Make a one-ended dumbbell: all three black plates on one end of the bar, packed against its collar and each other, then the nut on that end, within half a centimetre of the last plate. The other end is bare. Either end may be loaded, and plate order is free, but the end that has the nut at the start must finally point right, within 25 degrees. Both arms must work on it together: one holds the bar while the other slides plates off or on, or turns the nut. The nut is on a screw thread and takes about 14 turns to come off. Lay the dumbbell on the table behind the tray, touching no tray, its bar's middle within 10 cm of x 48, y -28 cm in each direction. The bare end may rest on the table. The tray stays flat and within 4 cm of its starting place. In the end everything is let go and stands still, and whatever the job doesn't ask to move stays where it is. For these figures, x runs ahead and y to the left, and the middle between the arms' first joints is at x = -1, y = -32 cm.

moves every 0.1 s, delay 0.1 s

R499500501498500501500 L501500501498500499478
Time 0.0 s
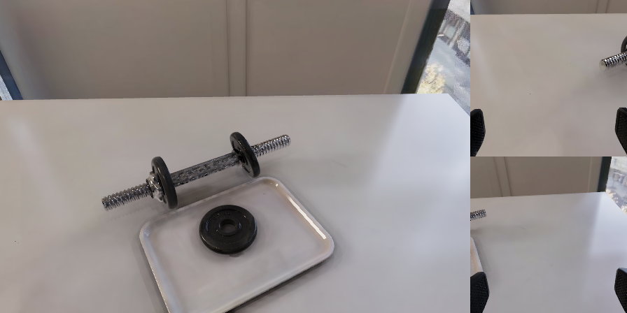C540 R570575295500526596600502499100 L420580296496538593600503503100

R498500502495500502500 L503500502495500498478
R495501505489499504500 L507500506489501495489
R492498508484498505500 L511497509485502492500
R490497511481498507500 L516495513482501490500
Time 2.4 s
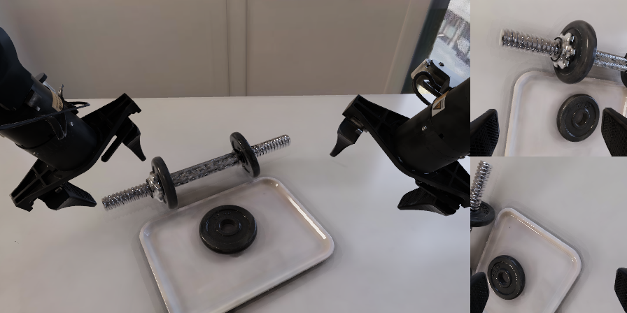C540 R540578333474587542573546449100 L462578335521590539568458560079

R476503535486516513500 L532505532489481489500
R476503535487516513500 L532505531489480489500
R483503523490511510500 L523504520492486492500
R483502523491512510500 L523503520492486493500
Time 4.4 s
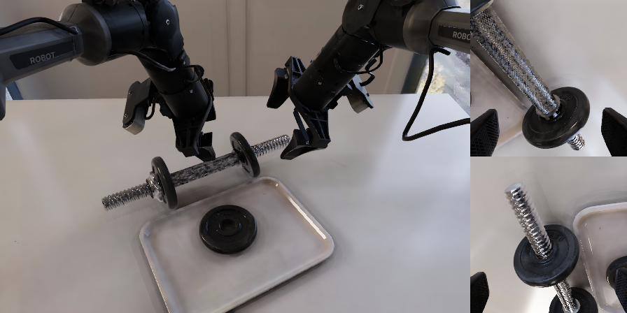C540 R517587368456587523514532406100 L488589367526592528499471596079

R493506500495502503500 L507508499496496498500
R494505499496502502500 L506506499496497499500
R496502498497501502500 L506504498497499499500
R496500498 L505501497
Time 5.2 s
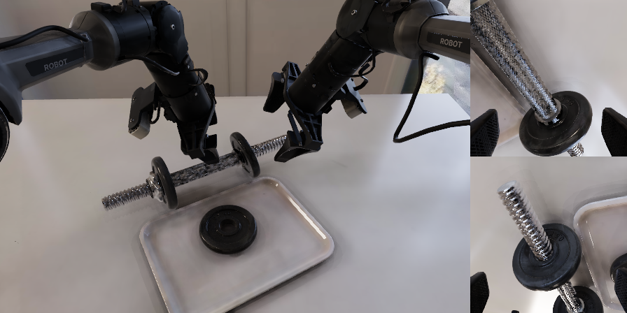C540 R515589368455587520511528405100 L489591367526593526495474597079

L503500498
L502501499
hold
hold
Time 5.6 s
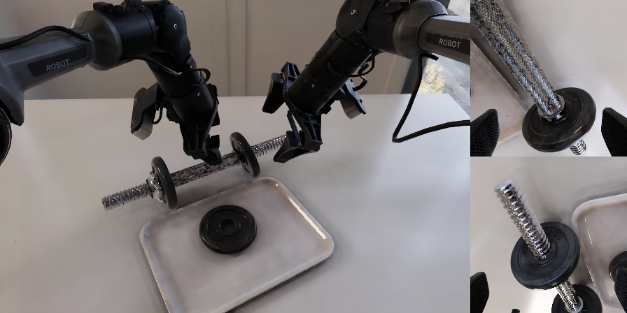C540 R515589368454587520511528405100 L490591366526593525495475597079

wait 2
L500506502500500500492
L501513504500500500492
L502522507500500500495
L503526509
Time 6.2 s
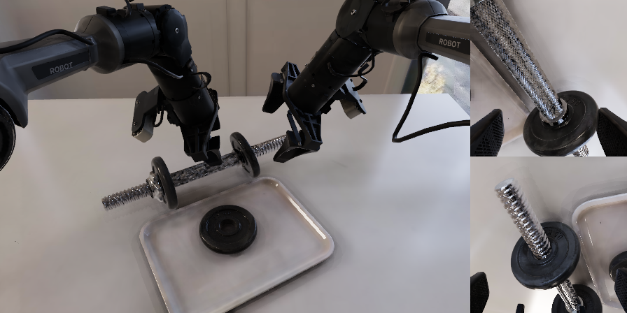C540 R515589368454587520511528405100 L490595367526593524495476597071

L504525510
L504521509
L505516507
L505511507
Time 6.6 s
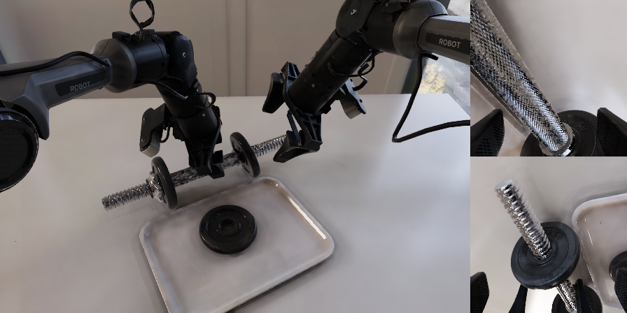C540 R515589368454587520511528405100 L490603368525594523494478597071

L505506506503501499500
L504504506
L504504506
L503503504
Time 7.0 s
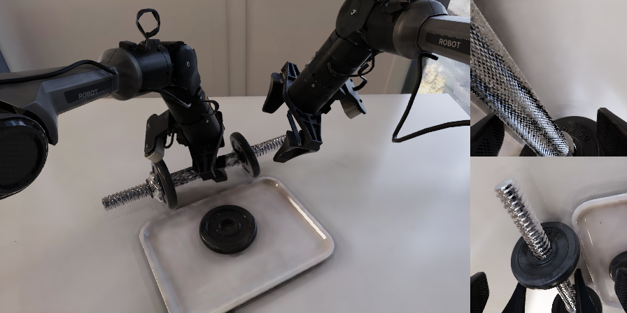C540 R515589368454587520511528405100 L491605370526594524493477597071

L502502503
L502499503502501500460
L502498503502501500460
L502499503502501500460
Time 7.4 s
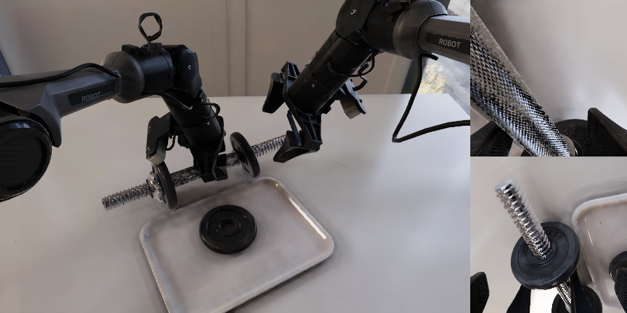C540 R515589368454587520511528405100 L492607368525594523494478597037

L500497507503500500463
L499497506503502500466
L500497502502503501470
L500498499501503501473
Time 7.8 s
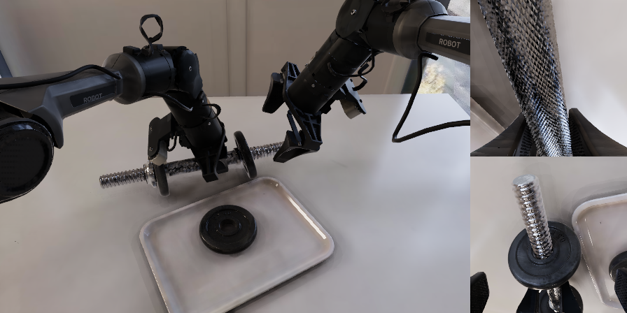C540 R515589368454587520511528405100 L492607371526593526492476597027

L500498497500502501474
L500498497500501501475
L500498497500501501475
L500495499
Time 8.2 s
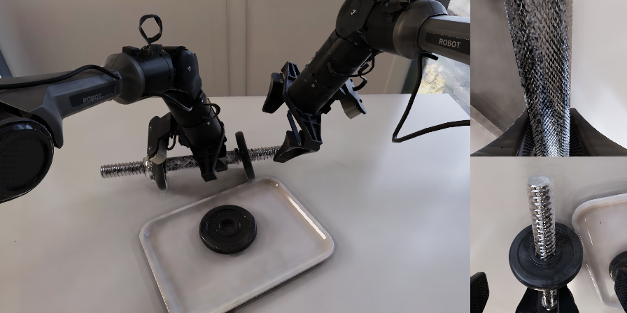C540 R515589368454587520511528405100 L492607371526593526493475597026

L500491500
L500491501
L500491500
L500491500
L500491501
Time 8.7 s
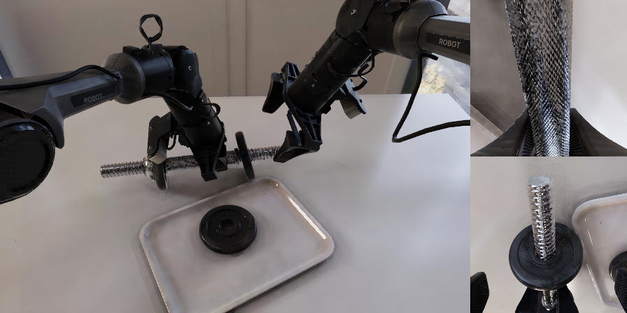C540 R515589368454587520511528405100 L492607371526593526493475597026

L500491501
L500491500
L500492500
L500492501
R496505502500499500500 L500493501
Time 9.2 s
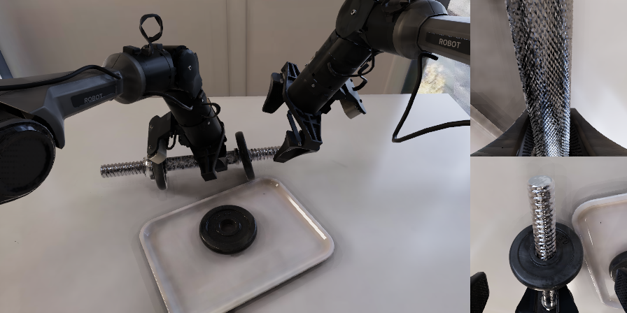C540 R515589368454587520511528405100 L491607371526593525493476597026

R492511504500498501500 L501493501
R485521507500496503500 L502493502
R479529510500495504500 L502493502
R480526511501495504500 L502494502
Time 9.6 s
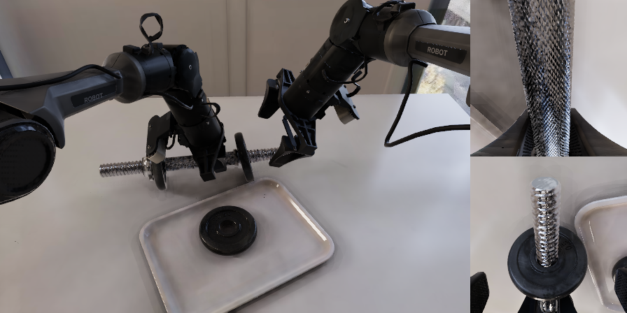C540 R511595369452586516513526404100 L491607371525594524494477597025

R480526512502496503500 L502494502
R479525512502497502500 L502494502
R483521511502499502500 L502495502
R487517508 L501495502
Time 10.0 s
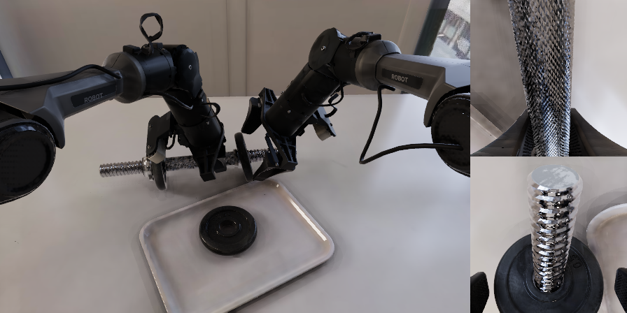C540 R504605371449585514517525405100 L491607371525594524494477597025

R493509507 L501495502
R496503506503500500500 L501496502
R498500505 L501496502
R499499504 L501496501
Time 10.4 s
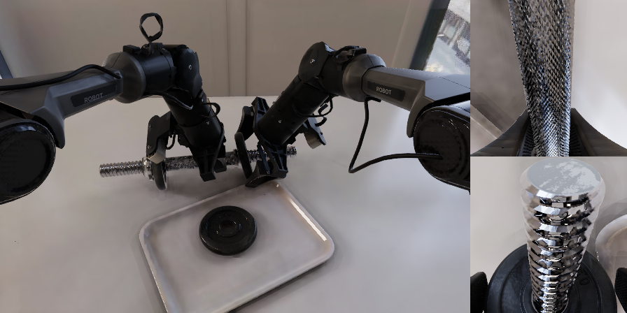C540 R503607372449585513517525405100 L491607371525594524494477597025

R500499504503500500470 L501496501
R501499504502500500470 L501497501
R501500504502500500477 L501497501
R501500504502500500477 L501497501
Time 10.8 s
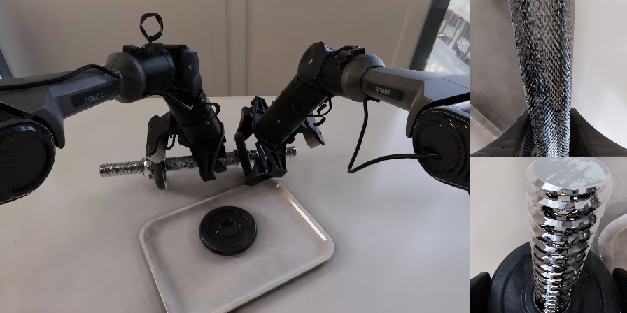C540 R502607372448585514517526405094 L491607371525594524494477597025

R501500504502500500477 L501497501
R501498503502500501490 L501496501500500497490
R501497503503501502490 L501495501501500494490
R501494504503501504490 L501495500501501494490
R502492504504502506490 L502495500501501493490
R503489505504503507490 L503495501501500494490
R505487507505505508490 L504495502501499495490
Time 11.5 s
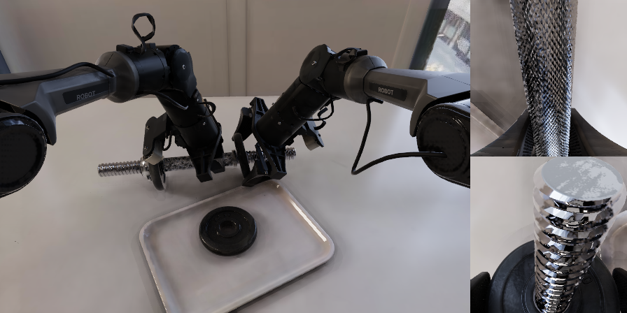C540 R501607371444582515517528405094 L490606370528593524495477597025

R511487508506505507490 L504496503501498496490
R517486509507505505490 L504496503501498496490
R525485510508503504490 L503496504501498496490
R533485511509503502490 L502497504501498497490
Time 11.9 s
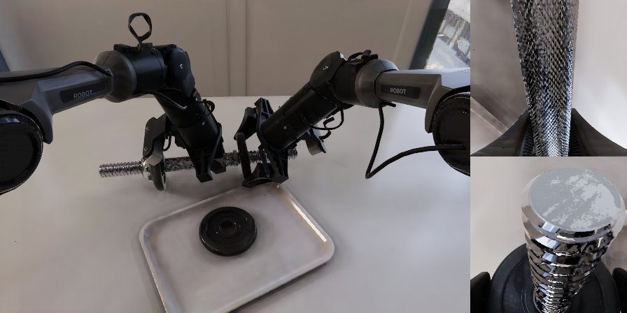C540 R503606370440578519513533406094 L491606369531592523495477597025

R538486512510503501490 L500498504
R540487513510503501490 L499499504
R539487512511502501490 L499499504
R537487511511502501490 L500499504
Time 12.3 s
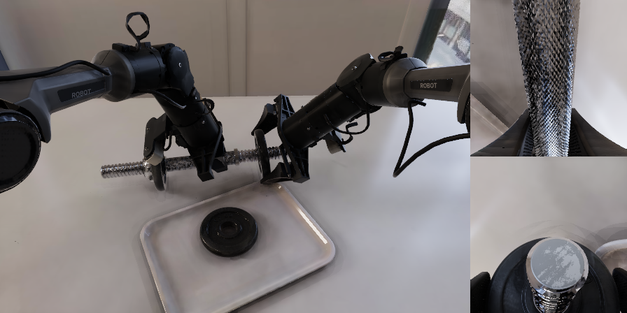C540 R513605372439575524513540409094 L492605369532592523493478597025

R536486511511502501490 L499499503
R532484510510502502490 L499498503
R524483509508502502490 L500498503
R520482508507502502490 L500497503
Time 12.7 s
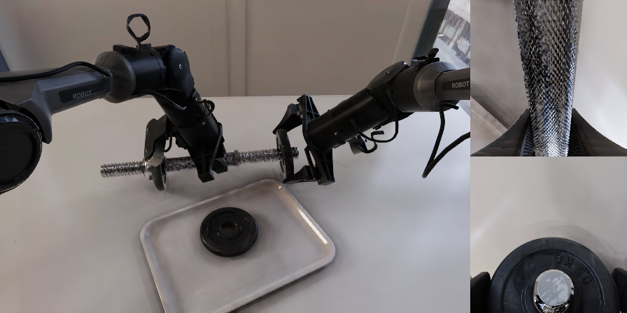C540 R522606373438573530513547413094 L492606369532592523493478597025

R517481508507502502490 L500497503
R516481508507502502490 L499497502
R514481507507502502490 L500498502
R512480507506502503490 L500498502
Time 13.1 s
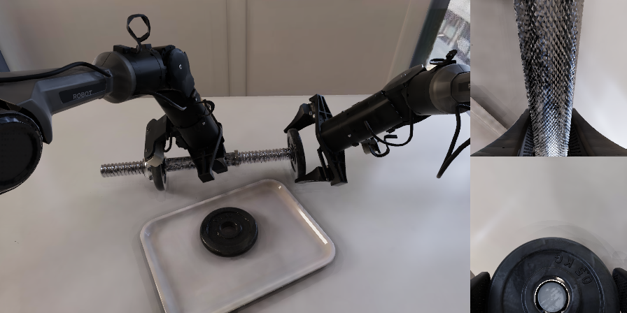C540 R527606374438572532514550415094 L492606370532592523493478597025

R511480507506502503490 L500498502
R510479506505502503490 L500498502
R508478506505501503490
R504477505505501503490 L500502499
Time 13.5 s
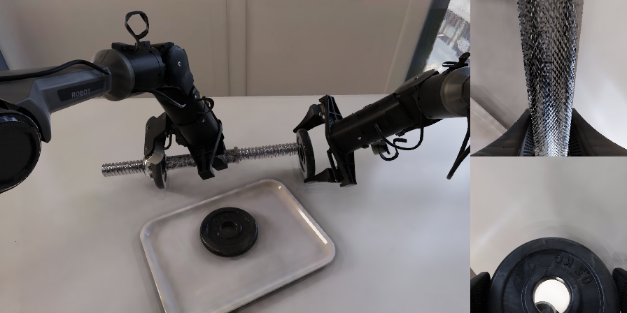C540 R531607375439571535513552416094 L492604371532591525492476597025

R502477504505501503490 L500504498
R500477504504501503490 L500505498
R499477504504501503490 L500505498
R499477504503501503490 L500504498
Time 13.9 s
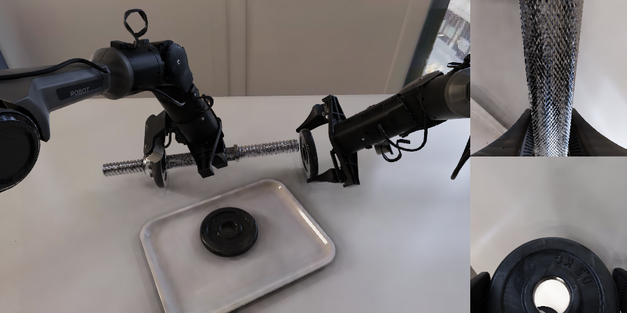C540 R532607375439571536513553416094 L492604371532591525492476597025

R499477504503501503490 L500504498
R499480504503501503490 L500504498
R498485503502500503490 L500504498
R497491501 L500504498
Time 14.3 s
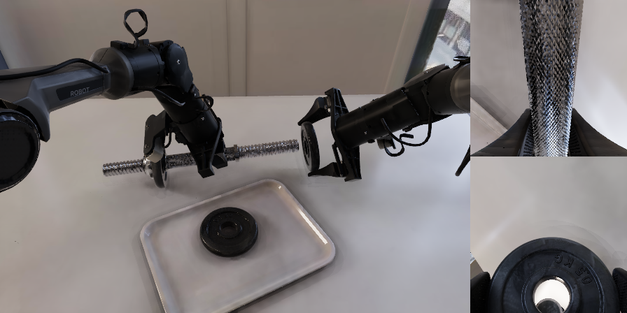C540 R532602376439569538511556418094 L492604371532591525492476597025

R497496500 L500503498
R498498500 L500503498
L500503499
L500503499
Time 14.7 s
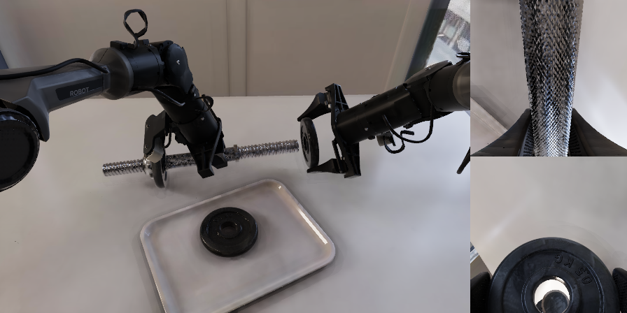C540 R531601376438568538511556418094 L492604371532591525492476597025

L500503499
L500502499
L500502499
R502501500501500498490 L500502499
R504500500503500495490 L500502499
R509499500506499490490 L500502499
R513499500510498484490 L500502499
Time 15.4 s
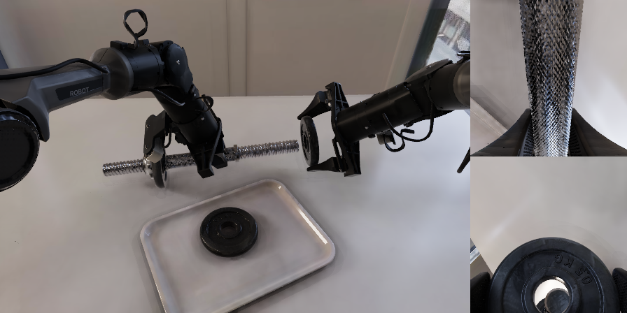C540 R532600376439569539512557419094 L492604371532591525492476597025

R516501498512496479490 L500501497499503500490
R518503497512496477490 L500500494498505499490
R518504494512495476490 L500498488496512500490
R518505491512494476490 L499496484494516500490
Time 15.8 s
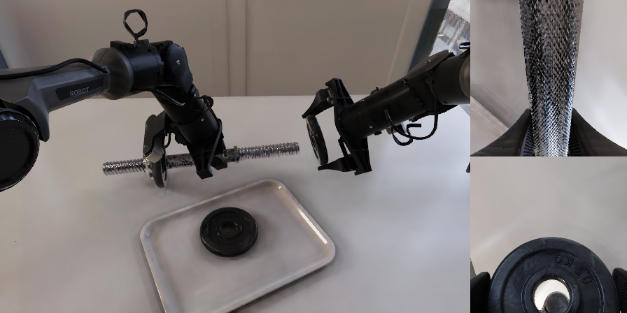C540 R536599375451575545527562426094 L492604369533592522498477597025

R517506489512493475490 L497493481495519504490
R517506489512492475490 L496491481497519508490
R516506490512491475490 L495490483501518512490
R516506490513491475490 L494488485505519515490
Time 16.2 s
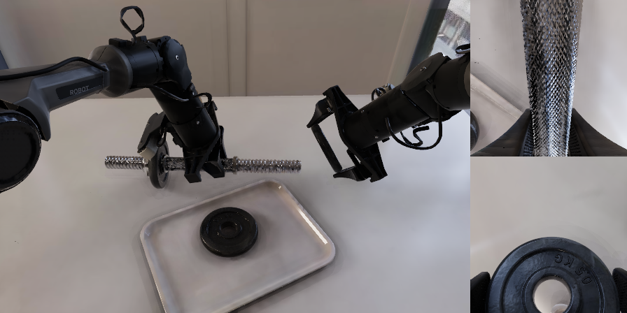C540 R540600369465580549548560436094 L491605363530595511519483597025

R516505491513490475490 L493488488507519517490
R516504491514489475490 L492486490509519517490
R516503492514488476490 L492483493510518517490
R515502492515487476490 L492482496512518517490
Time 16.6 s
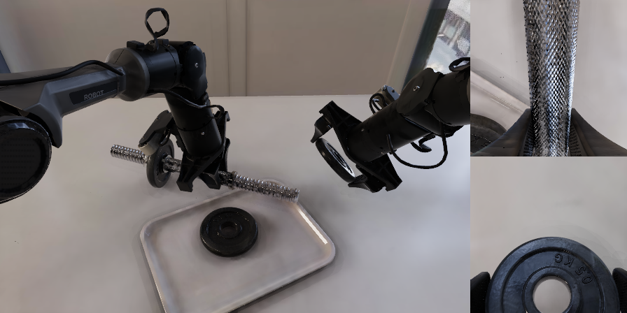C540 R543602364477581553567553448094 L490607358516598510541484590025

R515502493515486476490 L492481500512518517490
R514501493515486476490 L492480503513518517490
R513500493515485477490 L493480506513519517490
R512499493515484478490 L493480507513519518490
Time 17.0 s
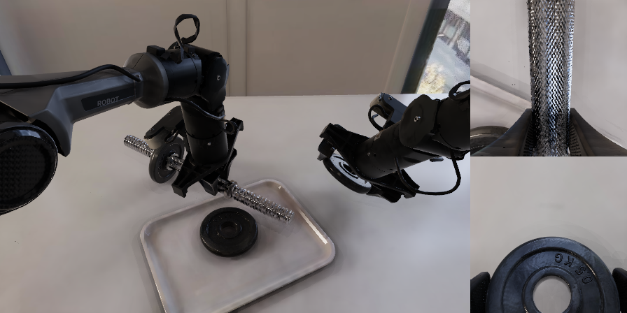C540 R548604359486580558584541464094 L490607356502599516560486579025

R510499494515484479490 L494480510512521514490
R510500494515483478490 L495480511510522512490
R510501494515483479490 L496481512507524506490
R511503493515482480490 L498481514505525502490
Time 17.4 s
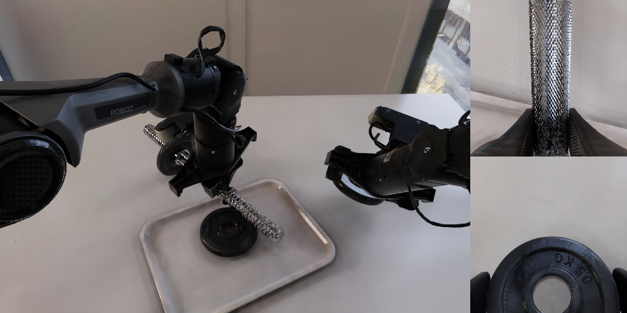C540 R551606354491577563595526482094 L490607355496598520578491562025

R507506496515481481490 L499481514505525499490
R505508498514479481490 L500481514504525496490
R502511503513480484490 L499482513505524496490
R501515505512481486490 L499483512505525497490
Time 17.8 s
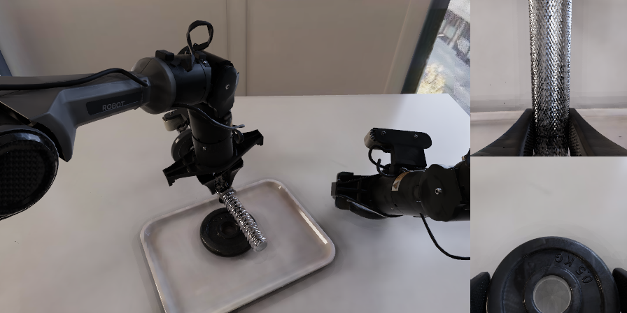C540 R553609351491572569599510502094 L491606357505598518591488538025

R499516505510485490490 L497484510505525498490
R497515504508489494490 L497485509505525498490
R496510504507493496490 L495484509505525500490
R496505504506494498490 L493485508504525501490
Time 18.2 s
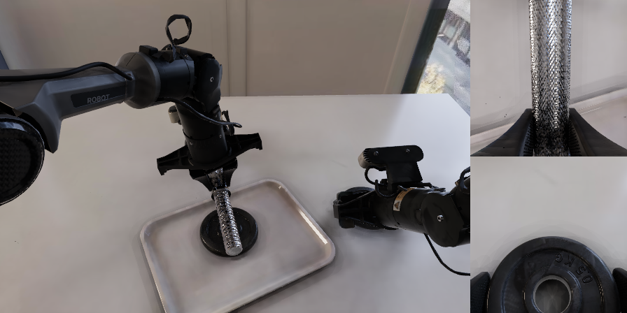C540 R554614352489569571599503512094 L491606357512598516598486512025

R497505502504495498490 L491484508504525503490
R497504501503496499490 L489484508504525505490
R497504500503496499514 L488484509505524506490
R497504500503497499507 L487485511506524506490
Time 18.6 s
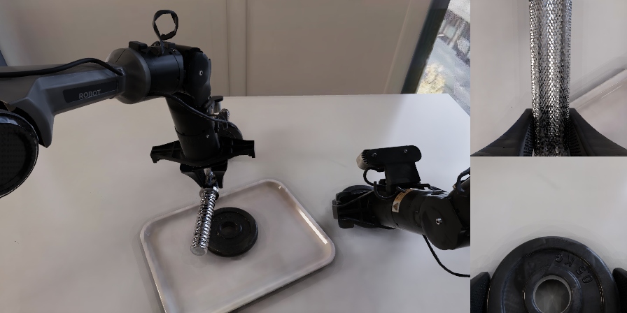C540 R554614352489569572599502514094 L488606357512599511598490484025

R497500499502499501506 L485485513507524507490
R498500495499501503500 L483485515507524507490
R500495489495506507500 L482485516508523508490
R500487486494511512500 L480485517508523507490
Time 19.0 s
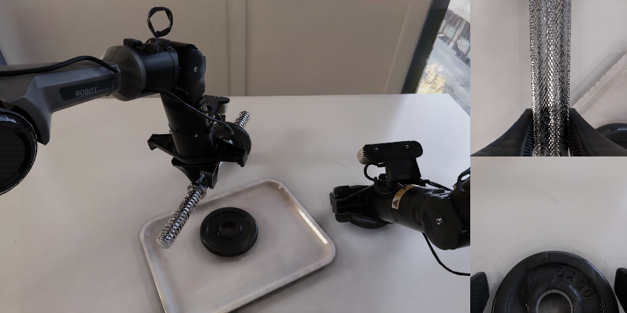C540 R553610354488564576599505512099 L484606359508599511590497458025

R500482484492514515460 L480485519509523507490
R498482483491515517460 L480486520510523506490
R492483486490515519465 L480487521512522505490
R486484492490515520484 L481488522513522504490
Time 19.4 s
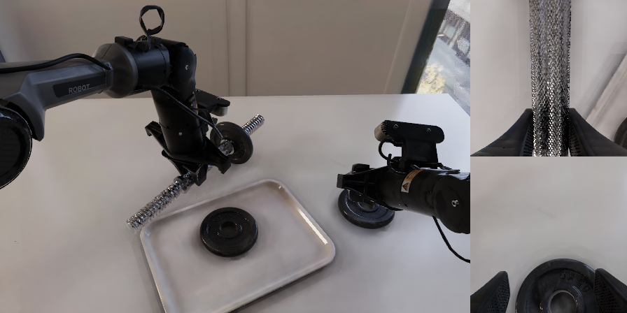C540 R553601352488565575597523496056 L480606362506599514576505435025

R478487499489514520494 L482490523515522503490
R473490504488514520500 L482491524515521502490
R470495507487513519500 L483493525516521501490
R468499508486513519500 L483494526517520500490
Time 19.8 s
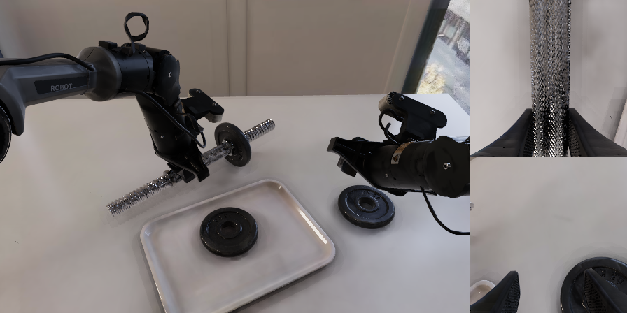C540 R546593355485567572587543478051 L475607366508597523555515418025

R469503507485511518500 L485496527517519498490
R478510502487509511500 L490494521513512498490
R478511502486510510500 L491496521513512498490
R476510505485512510500 L491496523513514499490
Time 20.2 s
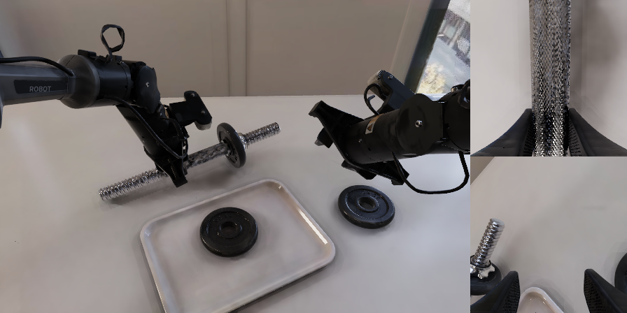C540 R537590359480571568574556463051 L472609371515593532538525411025

R472507508484513512500 L491497527515517500490
R471506509484514514500 L491497529516519503490
R471507508483514514500 L492497530516518504490
R470508507483515514500 L493498531515517505490
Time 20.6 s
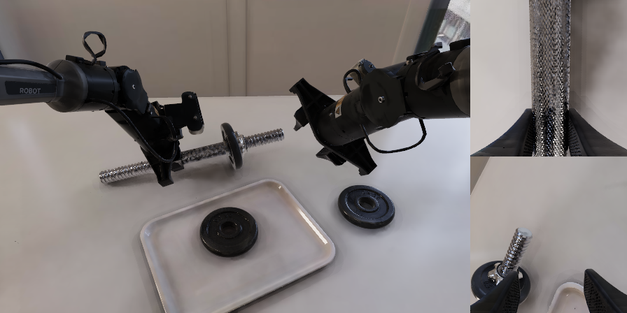C540 R527588365478575562558562447051 L471609377522589541515538409025

R470508507482516514500 L493498531515517505490
R470509507482516514500 L494500530514515504490
R470509508482516514500 L495503528513514503490
R469510507482516513500 L495507521509508500490
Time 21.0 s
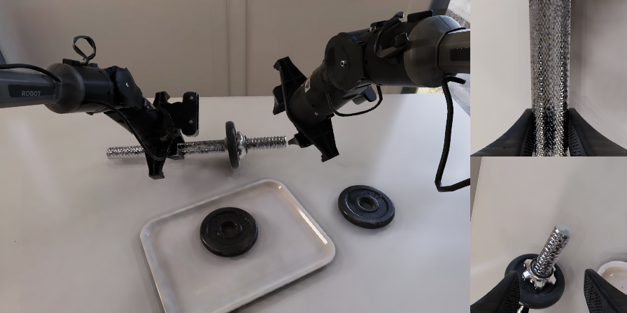C540 R518585371475579556536561430051 L472608385529583547495551414025

R469511507482517513500 L494511515505503497490
R471515507482516512500 L493513509502499497490
R474518505483515510500 L492513506500498497490
R480519502485511507500 L492512505499497498490
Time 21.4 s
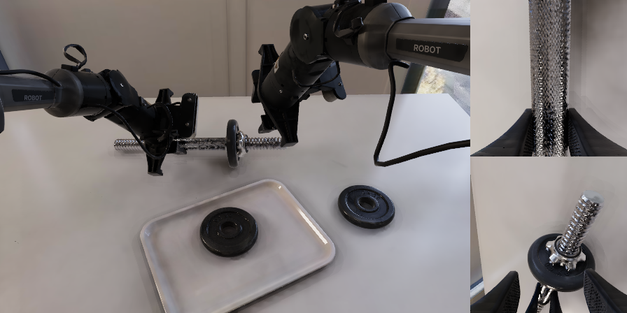C540 R508585376472582550512555417051 L472609388534580550491555417025

R484522500487509505500 L491511504499497498490
R487522499488508504500 L491511503498497499490
R489522498489507503500 L491511503498496499490
R491522496490506502500 L491511502498496499490
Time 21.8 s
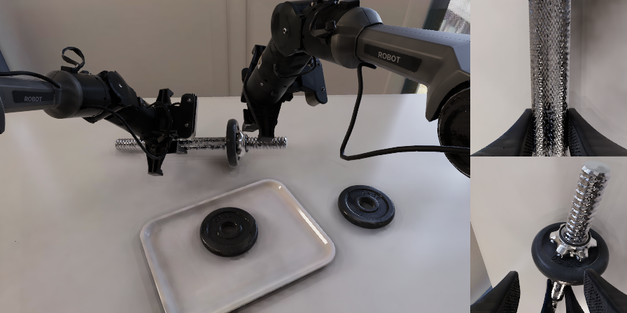C540 R503587379472584547499548413051 L472609388534579550491556418025

R492521495490505502500 L492510502498496499490
R493519494492503501500 L493510501498497499490
R494518495492503501500 L494509500497497499490
R493519495492503501500 L495509498497498499490
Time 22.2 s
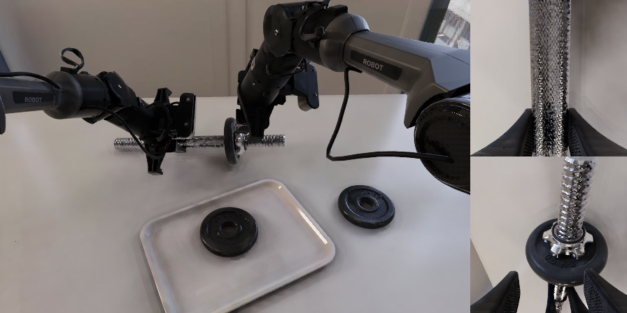C540 R502589380471585545493545411051 L471609389534578552493557418025

R494519495491503500500 L496509497497498499490
R495518493492502499500 L497508497
R497517491493500499500 L497508497
R498516491495499499500 L498507497
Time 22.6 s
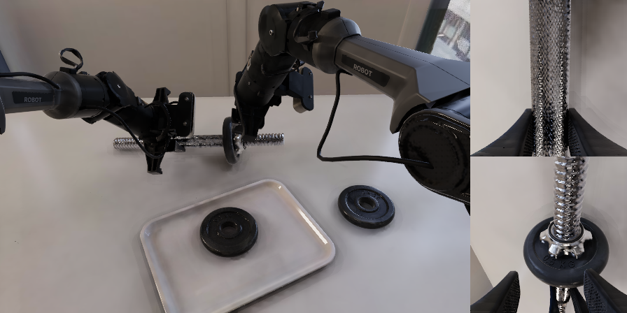C540 R500590381471586543489542410051 L471609390534578552493557418025

R499515492495499498500 L498507497
R499515492495499498500 L498507497
R499512493496499498500 L498506497
R499509495 L498506497
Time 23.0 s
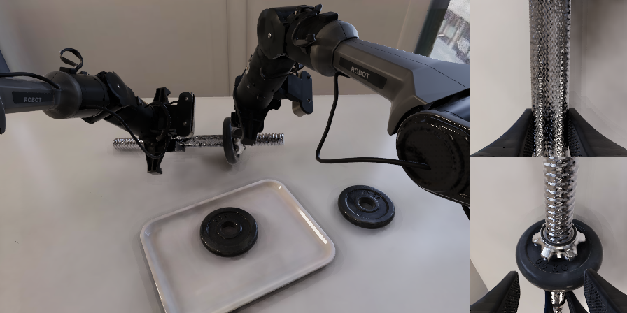C540 R500592380472587540490539409051 L471609390534578552493557418025

R500505497 L498506497
R501503498 L499506497
R501502499 L500506496
L500506496
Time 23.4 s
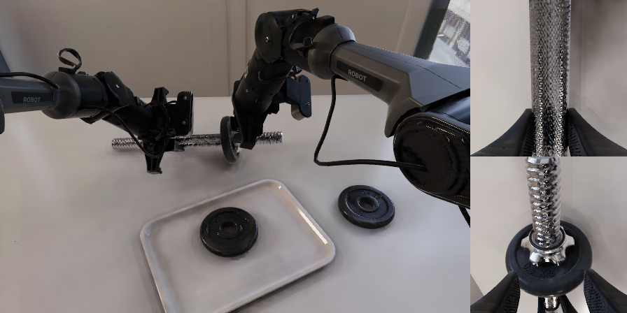C540 R500593379472588539491538408051 L471609390534578553495557418025

L501505496
L501505496
L500505496
L500505496
L501505497
L501504497
R499511508503498500500 L500501499
R497522515505496500500 L499499500
R500529518505496501500
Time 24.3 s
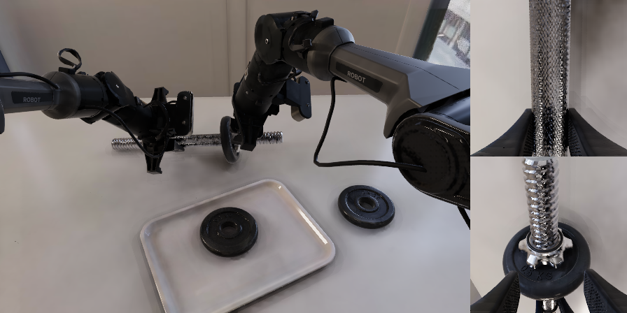C540 R499596380472587540493539408051 L471609390534578553495557418025

R504531518503498501500
R509528525
R510524533
R508517525
